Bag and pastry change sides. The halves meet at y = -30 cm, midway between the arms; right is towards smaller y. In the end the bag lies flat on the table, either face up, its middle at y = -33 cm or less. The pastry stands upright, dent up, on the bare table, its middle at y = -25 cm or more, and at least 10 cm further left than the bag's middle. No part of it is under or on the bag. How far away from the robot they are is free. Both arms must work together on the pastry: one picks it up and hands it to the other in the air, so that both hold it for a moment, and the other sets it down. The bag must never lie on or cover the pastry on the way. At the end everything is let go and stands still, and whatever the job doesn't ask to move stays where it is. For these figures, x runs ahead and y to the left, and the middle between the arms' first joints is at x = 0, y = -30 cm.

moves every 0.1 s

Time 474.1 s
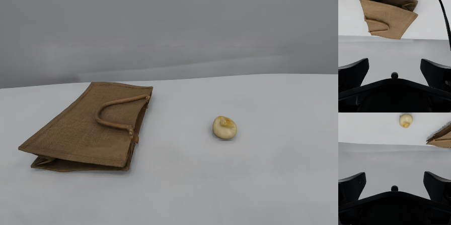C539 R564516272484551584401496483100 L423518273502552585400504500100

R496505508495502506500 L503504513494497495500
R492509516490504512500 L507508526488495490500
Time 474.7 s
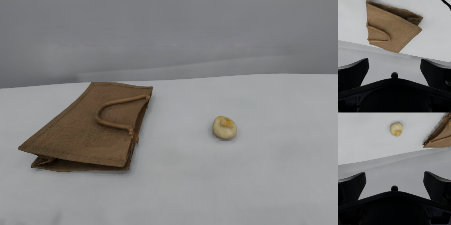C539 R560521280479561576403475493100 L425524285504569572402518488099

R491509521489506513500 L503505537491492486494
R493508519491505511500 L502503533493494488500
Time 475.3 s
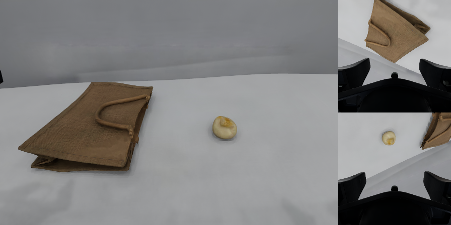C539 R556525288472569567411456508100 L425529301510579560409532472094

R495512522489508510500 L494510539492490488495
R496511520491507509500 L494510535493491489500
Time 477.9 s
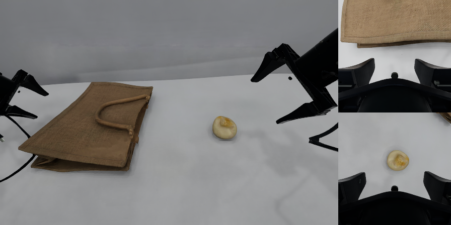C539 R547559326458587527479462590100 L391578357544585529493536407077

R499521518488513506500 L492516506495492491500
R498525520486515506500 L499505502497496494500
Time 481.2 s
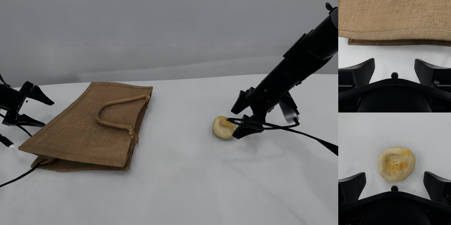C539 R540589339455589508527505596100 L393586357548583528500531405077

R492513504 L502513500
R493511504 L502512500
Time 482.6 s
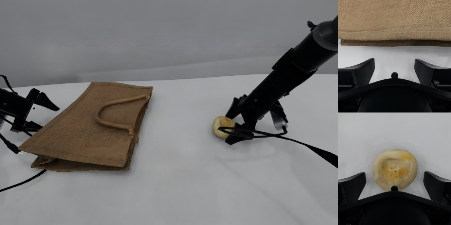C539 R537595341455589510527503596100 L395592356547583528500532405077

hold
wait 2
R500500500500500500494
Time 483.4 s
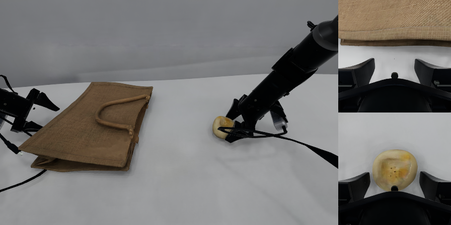C539 R537595341455589510527503596083 L395592356547583528500532405077

R500500500500500500488
R500500500500500500488
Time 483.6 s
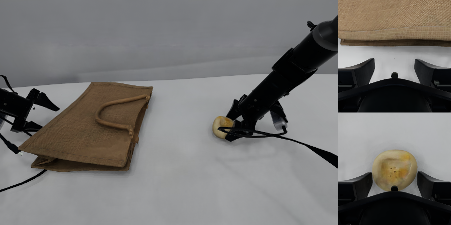C539 R537595341455589510527503596074 L395592356547583528500532405077

R500500499500500500488
R500500499500500500488
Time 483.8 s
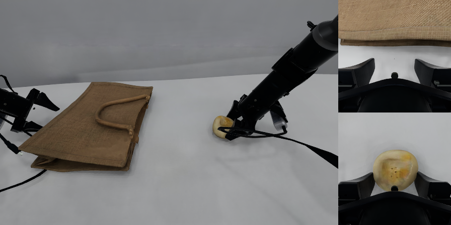C539 R537595341455589510527503596066 L395592356547583528500532405077

R500500500500500500488
R500500499500500500488
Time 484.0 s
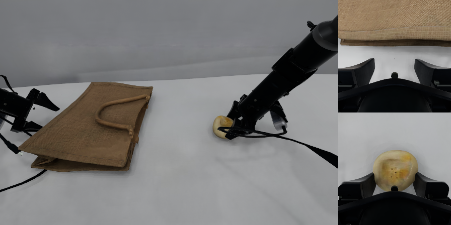C539 R537595341455589510527502596062 L395592356547583528500532405077

R500500499500500500488
R500500499500500500494
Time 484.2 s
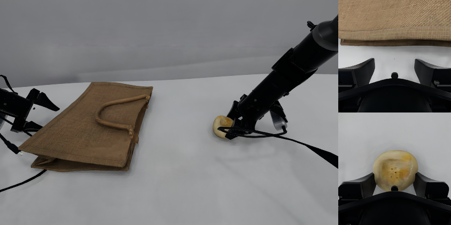C539 R537595341455589510527502596062 L395592356547583528500532405077

R500500499500500500494
R500484499500500500494
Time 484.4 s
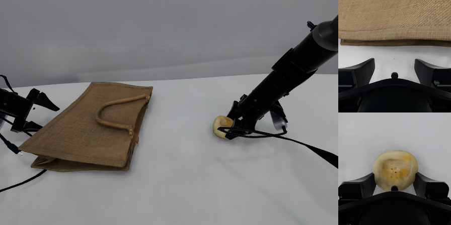C539 R537595341455589511527502596062 L395592356547583528500532405077

R500468498500500500504
R496455494
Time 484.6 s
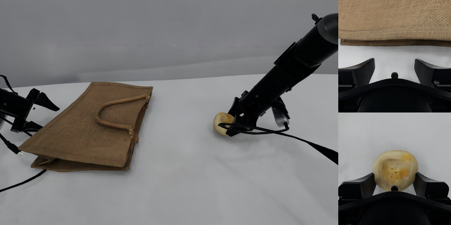C539 R537590341455589512528501596062 L395592356547583528500532405077

R492450488
R488451482
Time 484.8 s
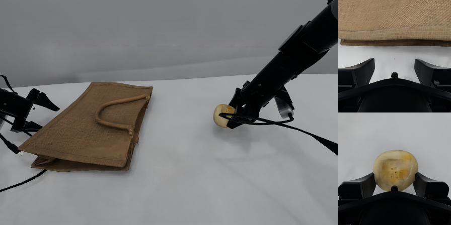C539 R536582340455588513528501596062 L395592356547583528500532405077

R486453477
R490468483
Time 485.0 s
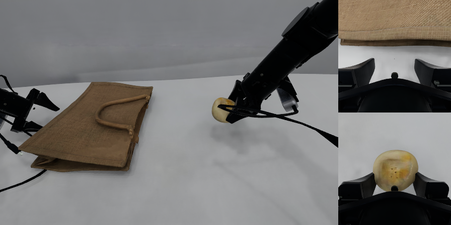C539 R533575337455588512528501596062 L395592356547583528500532405077

R495484489
R499495495
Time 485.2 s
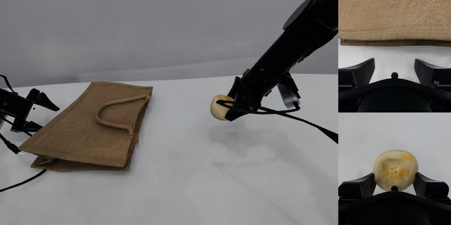C539 R532573336455588512528501596062 L395592356547583528500532405077

R501498496
R501497497
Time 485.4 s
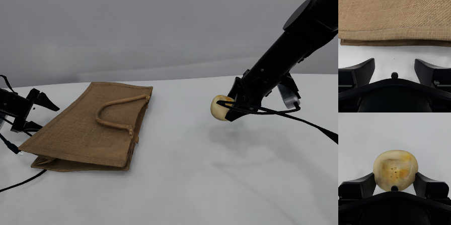C539 R532573336455588512528501596062 L395592356547583528500532405077

R501497497
R501497498
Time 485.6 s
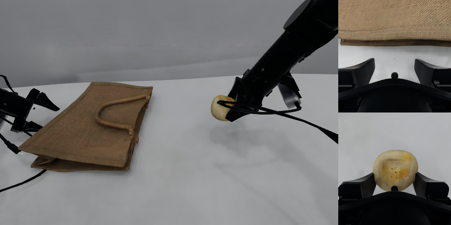C539 R532572335455589511527502596062 L395592356547583528500532405077

R500498499
hold
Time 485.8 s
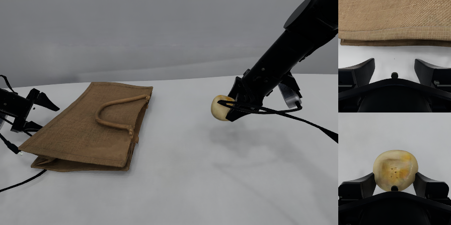C539 R532572335455589511527502596062 L395592356547583528500532405077

hold
hold
R491499489500497500500 L510500500
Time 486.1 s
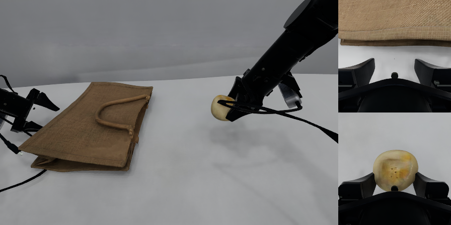C539 R532572335455589510527502596062 L395592356547583528500532405077

R482499476500495500500 L520500500
R477499470500493500500 L526499500
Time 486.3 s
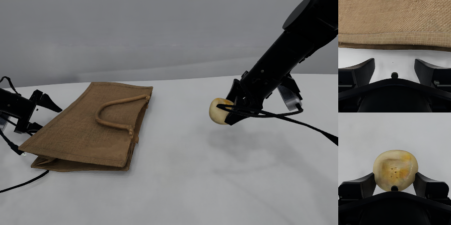C539 R529572330455589507523504597062 L398593355548584527500531405077

R474499469501493500500 L533496502
R473498470502494500500 L536495503
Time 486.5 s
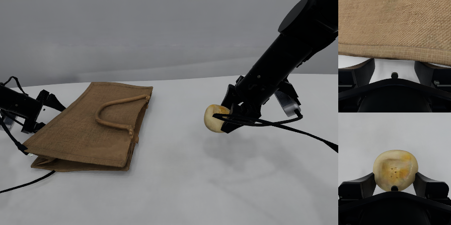C539 R525571323455589504518504598062 L404593355548584527500531405077

R474497472502495500500 L536495503
R474498472502495501500 L539495503
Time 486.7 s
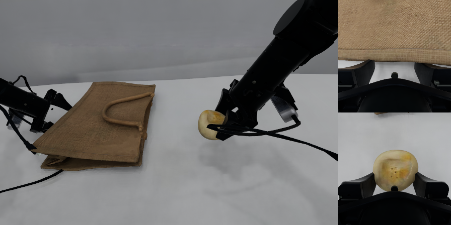C539 R520571318455589503514503599062 L410593356547584527500531405077

R474498472502495501500 L542495502
R475498472501495501500 L541495502
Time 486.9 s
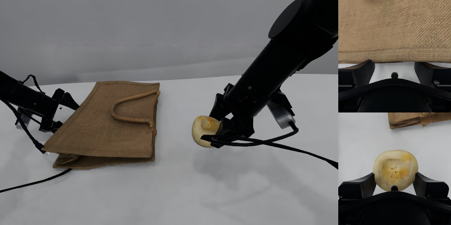C539 R516571313454589502510503599062 L417593356547584527500531405077

R474498471501495500500 L542495502
R473498471501495500500 L543495502
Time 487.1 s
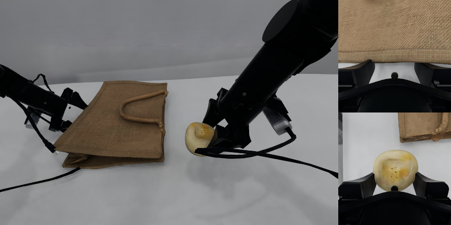C539 R512570307454589499505504600062 L423593356547584527499532405077

R474498472501496501500 L541495502
R483499483 L543495501
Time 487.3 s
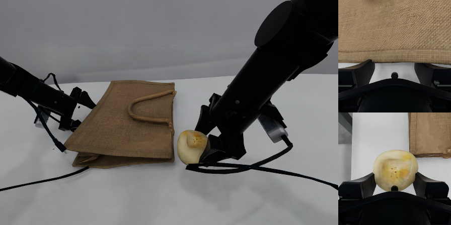C539 R508570302454589497501504600062 L430593356547584527498532405077

R492500495 L543496501
R497500502 L541496501
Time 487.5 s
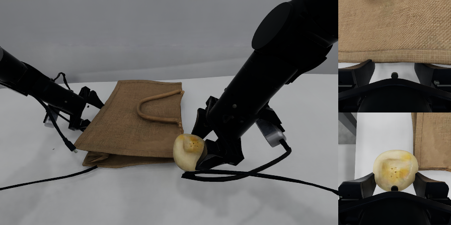C539 R507570300454589497500504600062 L437593356547584528498532405077

R499500504502502500500 L542496501
R499500504 L543495501
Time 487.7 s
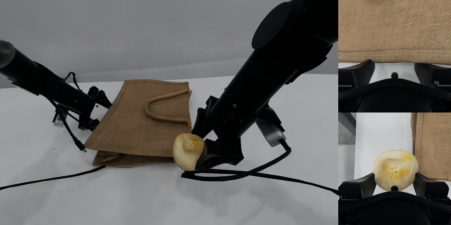C539 R507570301454589497501503600062 L444593356547584528498532405077

R499500504 L541495501
R499500503 L542495501
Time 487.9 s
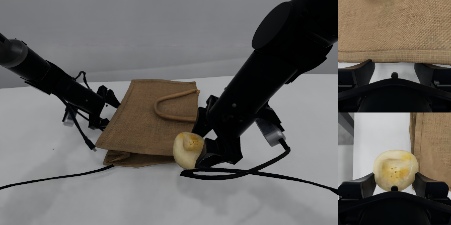C539 R507570301454589498502503600062 L451593356546584528498532405077

L543495501
L541495501
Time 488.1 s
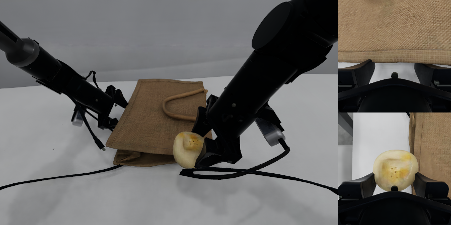C539 R507570302454589499502502600062 L458593356546584527498532405077

L542495502
L542495503
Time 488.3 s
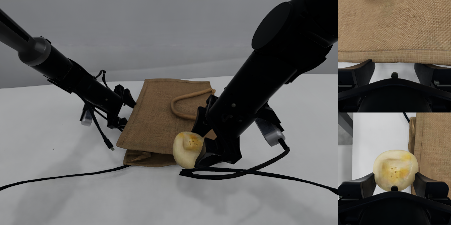C539 R507570302454589499502502600062 L465592356546584527498532405077

L539496504
L528498503
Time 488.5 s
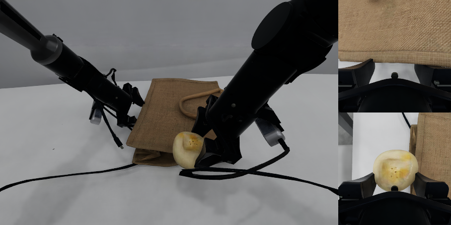C539 R507570302454589499502502600062 L471592356547584528498532405077

L522499502
L519500502
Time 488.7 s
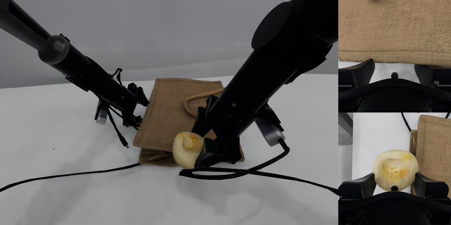C539 R507570302454589499502502600062 L475592356547584528500532405077

L519500502
L517500501
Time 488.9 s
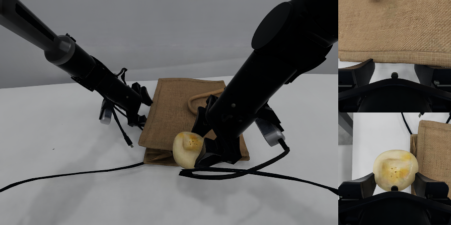C539 R507570302454589499502502600062 L478592356547584528500532405077

L515499500
L512500501
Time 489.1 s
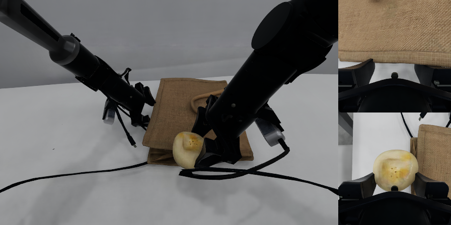C539 R507570302454589499502502600062 L480592356547584528500532405077

L510500501
L510500501
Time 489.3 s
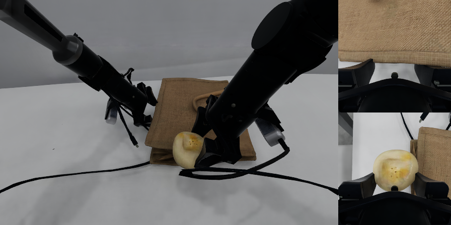C539 R507570302454589499502502600062 L481592356547584528500532405077

L510499501
L509499501
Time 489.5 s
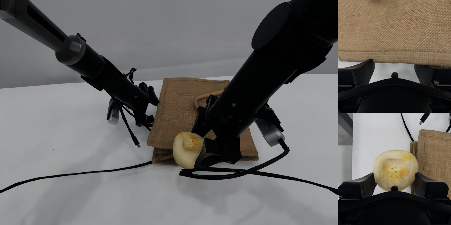C539 R507570302454589499502502600062 L483592356547584528500532405077

L506499501
L503500501
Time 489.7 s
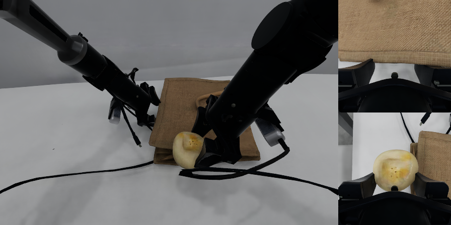C539 R507570302454589499502502600062 L484592356547584528500531405077

hold
hold
hold
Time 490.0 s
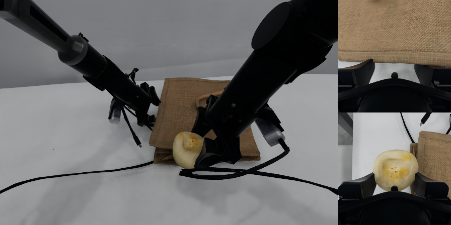C539 R507570302454589499502502600062 L484592356547584528500532405077

hold
hold
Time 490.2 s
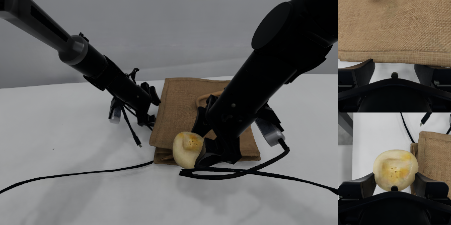C539 R507570302454589499502502600062 L484592356546584528500532405077

L486484493
L472469485499500500500
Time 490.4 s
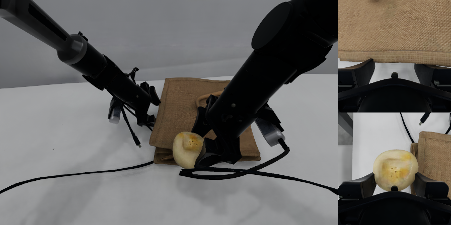C539 R507570302454589499502502600062 L482590355546584528499532405077

L474456470494500499514
L480451460490499499514
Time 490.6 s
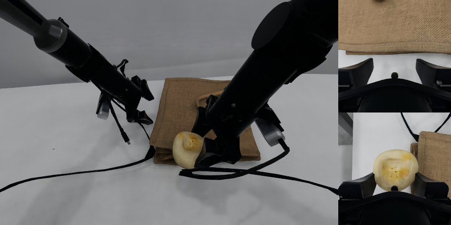C539 R507570302454589499502502600062 L477582352546585527500531405085

L493461453488499499514
L502472450488500499507
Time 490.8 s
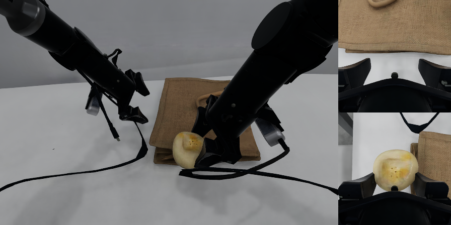C539 R507570302454589499502502600062 L476575345546586523501525403094

L506481453489500499500
L510487453490500499500
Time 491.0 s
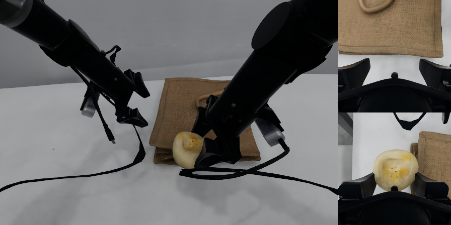C539 R507570302454589499502502600062 L477572338546587519501521402095

L512490453491500499500
L513493452491500499500
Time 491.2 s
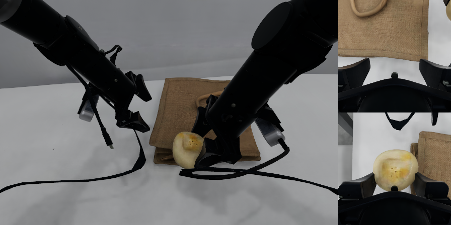C539 R507570302454589499502502600062 L480571331546588515501517401095

L509495464493500499500
L509495464493499499500
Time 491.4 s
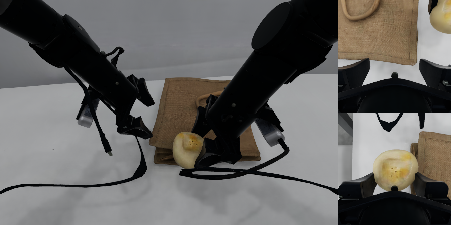C539 R507570302454589499502502600062 L481570326546588512501514401095

L511495461492499499500
L512494457492499500500
